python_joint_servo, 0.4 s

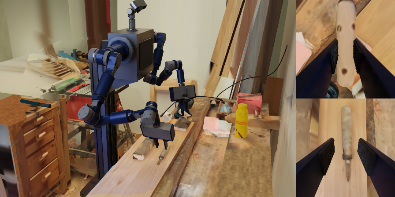R joints -96 46 108 -107 76 105 -81, 379 -382 139, 2 47 -88, 100 -1 1, 40. L joints -89 -124 148 -100 23 107 0, 405 -6 172, 22 -25 -94, -74 -68 0, 22. Torso joints 682. Base. Camera 786 -1658 884, -33 88 -34, 94 35 0
right.servo_j([-1.675, 0.804, 1.880, -1.862, 1.319, 1.840, -1.420])
right.gripper.move(0.040)
left.servo_j([-1.550, -2.165, 2.577, -1.743, 0.404, 1.868, -0.006])
left.gripper.move(0.022)
torso.move(0.682)
base.move(0.000, 0.000, 0.000)

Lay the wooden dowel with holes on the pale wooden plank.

left.servo_j([-1.464, -2.183, 2.793, -1.836, 0.299, 2.015, 0.256])
left.gripper.move(0.000)
base.move(0.000, 0.000, 0.001)
